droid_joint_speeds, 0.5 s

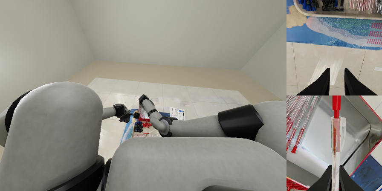R joints -1 -33 -8 -58 -69 60 -24, 551 13 136, 30 -9 -95, 57 -78 26, 8. L joints -27 58 -63 -114 -25 43 -56, 382 199 183, -3 0 -100, -100 4 3, 16. Torso joints 560. Base. Camera 66 61 808, 70 0 -71, 1 -100 0

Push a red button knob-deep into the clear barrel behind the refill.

[-0.24, -0.09, 0.56, 0.46, -0.05, -0.22, 0.28, 0.96, 0.00, 0.01, 0.00, -0.04, 0.01, 0.00, 0.00, 0.82, -0.005, 0.000, 0.000, 0.000]
